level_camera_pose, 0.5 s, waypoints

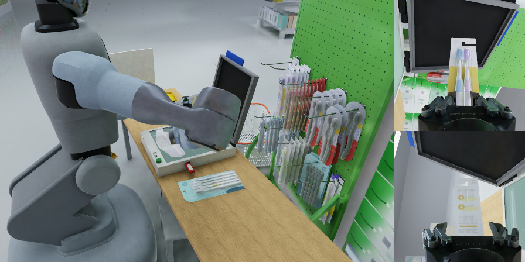R -33 566 1060, -3 20 98, 17 97 -19, 79. L -72 584 1098, 94 -21 -28, -16 -97 19, 26. Camera 1229, 0 54 84, 100 0 0
R492642515497520598517597481079 L482646525594479472484403519026

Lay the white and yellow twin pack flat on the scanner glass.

R492644527496519598517597482080 L482646525594479472483403519000
